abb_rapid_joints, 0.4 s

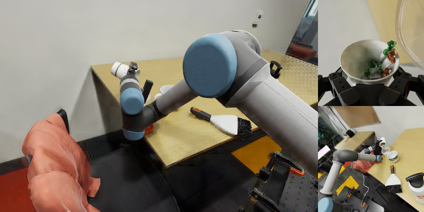R joints -181 -19 72 -223 -129 112, 844 -30 156, 76 -64 -13, 9 29 -95, 79. Camera 254 526 530, 49 -68 -54, -75 -64 13
MoveAbsJ [-180.7,-19.4,72.1,-223.1,-128.9,112.4], vmax, fine, tool0;
g_MoveTo 79.0;

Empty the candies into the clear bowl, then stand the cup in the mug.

MoveAbsJ [-181.6,-20.3,75.4,-225.9,-128.1,132.8], vmax, fine, tool0;
